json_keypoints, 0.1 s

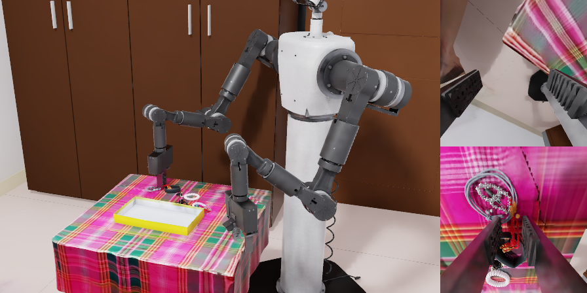R 559 -192 26, 0 0 -100, -65 -76 0, 25. L 469 445 90, -5 3 -100, 4 -100 -3, 80. Camera 989 1678 878, -32 -88 -34, -94 34 0
{"right": {"points": [558.8, -191.5, 146.3, 573.1, -174.7, 26.2, 544.0, -208.4, 26.3]}, "left": {"points": [475.0, 441.8, 209.9, 470.6, 395.5, 88.5, 466.9, 495.4, 91.7]}}

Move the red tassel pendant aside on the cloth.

{"right": {"points": [559.0, -191.0, 144.3, 573.1, -174.6, 24.2, 544.1, -208.5, 24.5]}}
